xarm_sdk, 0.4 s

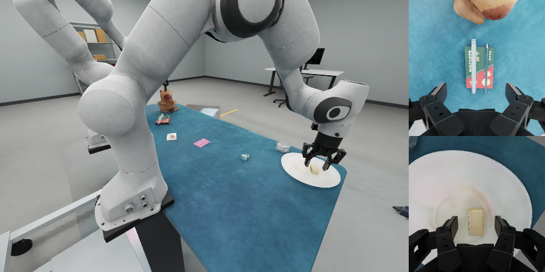R 606 -551 35, 0 1 -100, 53 -85 -1, 54. L 322 358 210, 0 0 -100, 85 -53 0, 85. Camera -63 -669 450, 53 70 -49, 80 -60 0
right.set_servo_cartesian([605.9, -551.3, 34.6, -179.7, -0.3, 31.7])
right.set_gripper_position(541)
left.set_servo_cartesian([321.6, 358.4, 210.5, -179.9, 0.2, 57.8])
left.set_gripper_position(848)

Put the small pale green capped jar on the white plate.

right.set_servo_cartesian([577.8, -510.5, 84.0, -179.9, 0.1, 27.8])
right.set_gripper_position(663)
left.set_servo_cartesian([321.5, 358.3, 210.5, -179.9, 0.2, 57.8])
left.set_gripper_position(850)
